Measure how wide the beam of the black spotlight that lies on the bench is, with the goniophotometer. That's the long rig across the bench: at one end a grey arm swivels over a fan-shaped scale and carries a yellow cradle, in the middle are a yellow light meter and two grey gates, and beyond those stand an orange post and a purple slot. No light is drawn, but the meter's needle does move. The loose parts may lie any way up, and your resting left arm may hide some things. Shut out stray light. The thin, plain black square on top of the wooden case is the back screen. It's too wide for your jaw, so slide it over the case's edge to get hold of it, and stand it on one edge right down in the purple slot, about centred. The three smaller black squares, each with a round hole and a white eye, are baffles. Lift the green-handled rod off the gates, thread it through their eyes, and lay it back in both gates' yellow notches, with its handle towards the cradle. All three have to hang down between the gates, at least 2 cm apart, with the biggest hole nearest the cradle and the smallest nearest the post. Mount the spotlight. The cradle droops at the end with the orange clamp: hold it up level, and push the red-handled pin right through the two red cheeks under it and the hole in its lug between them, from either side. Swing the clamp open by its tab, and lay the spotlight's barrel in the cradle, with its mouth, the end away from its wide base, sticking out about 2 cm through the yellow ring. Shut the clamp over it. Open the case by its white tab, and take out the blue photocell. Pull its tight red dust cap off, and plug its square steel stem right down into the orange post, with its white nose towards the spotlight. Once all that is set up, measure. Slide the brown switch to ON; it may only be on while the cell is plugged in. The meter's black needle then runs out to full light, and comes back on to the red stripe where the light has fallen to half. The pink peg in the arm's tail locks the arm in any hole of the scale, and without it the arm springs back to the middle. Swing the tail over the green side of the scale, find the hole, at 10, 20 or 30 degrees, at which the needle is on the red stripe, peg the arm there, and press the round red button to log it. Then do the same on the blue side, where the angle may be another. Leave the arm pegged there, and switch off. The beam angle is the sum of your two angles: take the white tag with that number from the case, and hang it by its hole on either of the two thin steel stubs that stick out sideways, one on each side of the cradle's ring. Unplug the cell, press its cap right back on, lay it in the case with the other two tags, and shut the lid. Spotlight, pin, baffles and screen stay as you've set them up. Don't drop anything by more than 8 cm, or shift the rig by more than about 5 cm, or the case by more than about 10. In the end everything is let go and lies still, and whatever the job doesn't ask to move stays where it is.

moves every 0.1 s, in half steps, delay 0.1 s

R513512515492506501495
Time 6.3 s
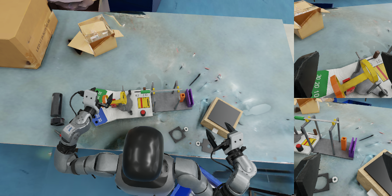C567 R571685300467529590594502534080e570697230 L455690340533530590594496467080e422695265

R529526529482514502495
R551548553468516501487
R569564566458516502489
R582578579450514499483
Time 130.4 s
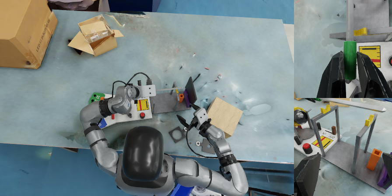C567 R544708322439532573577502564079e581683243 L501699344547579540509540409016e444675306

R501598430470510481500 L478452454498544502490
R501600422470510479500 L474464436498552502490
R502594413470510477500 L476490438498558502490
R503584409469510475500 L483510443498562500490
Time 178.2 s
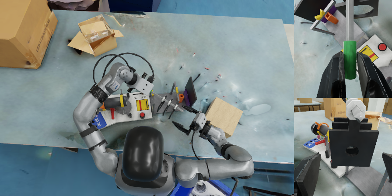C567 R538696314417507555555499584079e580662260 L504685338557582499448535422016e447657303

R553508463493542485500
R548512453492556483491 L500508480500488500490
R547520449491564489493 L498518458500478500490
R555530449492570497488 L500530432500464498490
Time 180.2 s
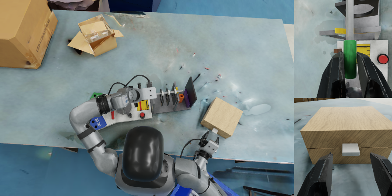C567 R585731301554515583584501445047e571696230 L501702342543582537513535407016e445657302

R495508492 L498498518
R495508492 L499498508
R495506492 L501498506
R495506492 L501498506
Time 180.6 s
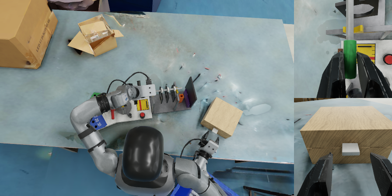C567 R585731301554515583584500445047e571696230 L501702343543582538513535407016e445657302

R495508492 L501498506
R495508492 L499498506
R495508492 L501498506
R495508492 L501498506
R495506492 L499498506
R495508492 L498498504
R495508492 L498498504
R495506492 L498498504
R495506492 L501508506
R495506492 L501518506502502500490
R495506492 L501522506
R495506492 L501520506
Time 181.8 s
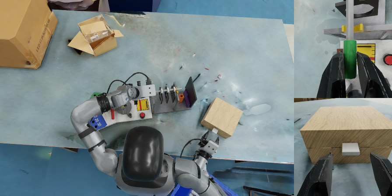C567 R585731301554515583584500445047e571696230 L501705343544582537513534407016e445659303

R495506494 L500518504
R498504496 L500516504
L500508504
L500504504
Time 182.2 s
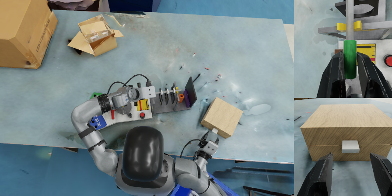C567 R585731300554517583584500445047e571696230 L501708344544582537513535407016e445660303

L498502504502500500519
L498502502502500500519
L498502502502500500515
L498502502
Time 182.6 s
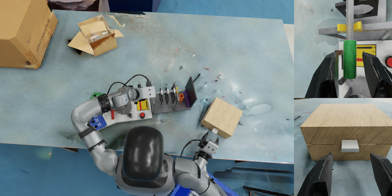C567 R585731300554517583584500446047e571696230 L501708344544581538513536407032e445660303

hold
hold
hold
hold
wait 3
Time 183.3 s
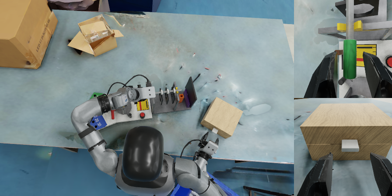C567 R585732300554517583584500446047e571696230 L501708344544581538513536408032e444660303

R507504513 L489482493
R516508525502502500500 L478464484
R519510526 L460454476
R520508520 L451454473
